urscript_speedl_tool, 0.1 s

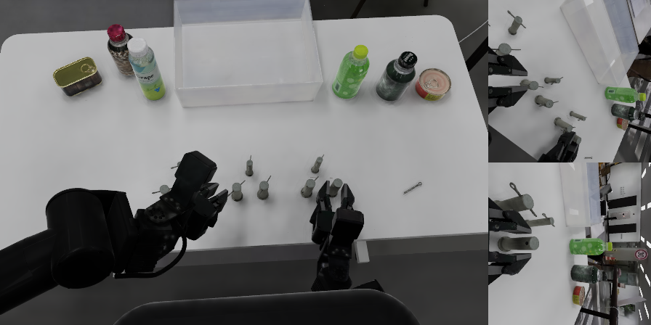R 196 802 262, 17 30 94, 98 0 -18, 30. L -52 725 229, 43 72 55, 80 -2 -60, 16. Camera 846, 0 93 38, 100 0 0

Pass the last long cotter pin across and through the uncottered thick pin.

speedl(in_tool([-0.006, -0.002, 0.000, 0.00, 0.00, 0.00]), a=5) # right
rq_move(172) # right
speedl(in_tool([0.000, 0.000, 0.000, 0.00, 0.00, 0.00]), a=5) # left
rq_move(215) # left
